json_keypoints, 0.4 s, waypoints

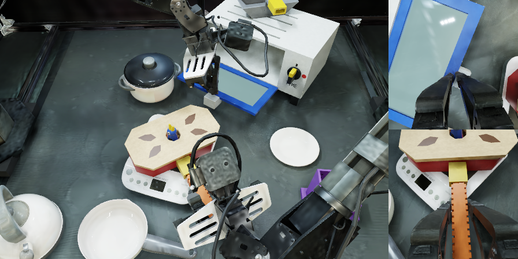R -148 5 51, 76 39 -52, 45 -89 0, 21. L 96 -28 58, -6 -36 -93, -99 17 0, 1. Camera -425 2 559, 63 2 -77, 1 -100 -2
{"right": {"points": [-239.2, -41.4, 113.1, -157.1, 23.2, 50.6, -138.6, -13.3, 50.7]}, "left": {"points": [103.1, 15.6, 169.4, 85.6, -26.2, 57.8, 106.7, -29.8, 57.9]}}

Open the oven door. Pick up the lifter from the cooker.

{"right": {"points": [-239.3, -41.5, 112.9, -152.4, 13.8, 50.6, -143.3, -4.0, 50.6]}, "left": {"points": [101.2, 15.1, 158.6, 83.5, -23.6, 45.9, 105.0, -27.3, 45.9]}}
